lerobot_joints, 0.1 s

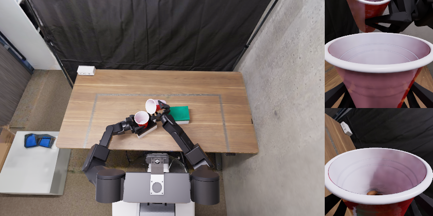R joints -25 10 36 -96 30 12 17, 518 29 253, 84 55 1, 32 -49 81, 81. L joints 24 -30 -26 69 24 -59 15, 456 129 138, 35 -94 0, -94 -35 1, 78. Camera -81 -23 1340, 47 1 -88, 2 -100 0
{"right_j1.pos": -24.7, "right_j2.pos": 9.8, "right_j3.pos": 36.4, "right_j4.pos": -96.4, "right_j5.pos": 30.3, "right_j6.pos": 12.3, "right_j7.pos": 16.9, "right_grip.pos": 81, "left_j1.pos": 23.6, "left_j2.pos": -30.5, "left_j3.pos": -26.2, "left_j4.pos": 68.9, "left_j5.pos": 24.1, "left_j6.pos": -58.8, "left_j7.pos": 15.1, "left_grip.pos": 78}

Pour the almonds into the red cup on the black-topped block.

{"right_j1.pos": -25.1, "right_j2.pos": 10.0, "right_j3.pos": 37.7, "right_j4.pos": -96.9, "right_j5.pos": 33.6, "right_j6.pos": 12.8, "right_j7.pos": 17.6, "right_grip.pos": 78, "left_j1.pos": 23.6, "left_j2.pos": -30.5, "left_j3.pos": -26.2, "left_j4.pos": 68.9, "left_j5.pos": 24.1, "left_j6.pos": -58.8, "left_j7.pos": 15.1, "left_grip.pos": 75}
